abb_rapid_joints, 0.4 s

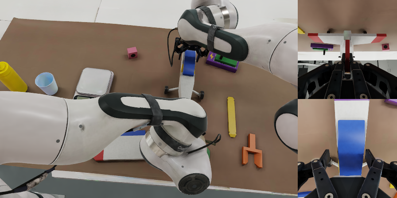R joints 15 26 11 -87 -3 113 30, 621 -118 131, -3 3 -100, -7 -100 -3, 72. L joints -34 6 -41 -125 77 124 61, 352 -107 154, 81 -4 -59, 5 100 0, 9. Camera -4 8 856, 49 3 -87, 9 -100 2
T_ROB_R: MoveAbsJ [14.6,26.2,10.6,-86.9,-2.9,112.9,30.3], vmax, fine, tool0;
T_ROB_R: g_MoveTo 72.3;
T_ROB_L: MoveAbsJ [-33.7,6.2,-41.1,-125.2,77.0,124.5,60.5], vmax, fine, tool0;
T_ROB_L: g_MoveTo 9.3;

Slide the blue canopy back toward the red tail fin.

T_ROB_R: MoveAbsJ [14.7,25.0,10.4,-89.0,-4.8,114.5,30.6], vmax, fine, tool0;
T_ROB_R: g_MoveTo 68.1;
T_ROB_L: MoveAbsJ [-33.6,6.4,-41.7,-125.2,76.8,123.9,60.8], vmax, fine, tool0;
T_ROB_L: g_MoveTo 0.0;
